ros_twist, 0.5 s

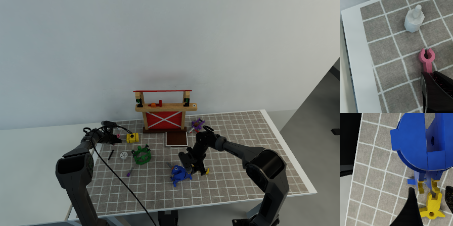R 256 -79 72, -11 24 -96, 94 35 -2, 37. L 487 335 18, 47 -17 -87, -32 -95 1, 7. Camera -101 43 889, 67 -4 -75, -6 -100 0

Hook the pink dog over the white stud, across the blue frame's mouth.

right_twist: {linear: {x: -0.004, y: -0.008, z: 0.142}, angular: {x: -0.13, y: -0.52, z: -0.34}}
right_gripper: {position: 0.036}
left_twist: {linear: {x: -0.018, y: -0.039, z: 0.095}, angular: {x: -0.16, y: 0.08, z: 0.13}}
left_gripper: {position: 0.000}
